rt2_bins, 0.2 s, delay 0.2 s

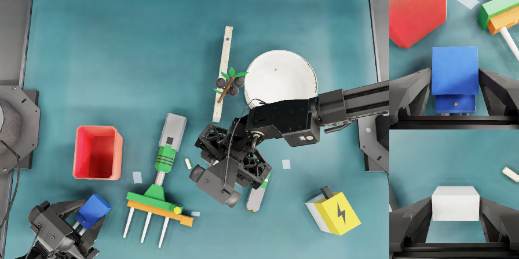R -97 -50 45, -31 22 -93, 59 81 0, 45. L -187 232 30, 54 -48 -69, -65 -76 1, 46. Camera -158 7 791, 20 0 -98, 1 -100 0

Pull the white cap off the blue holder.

0 128 128 128 128 128 128 124 128 127 126 131 133 128 123
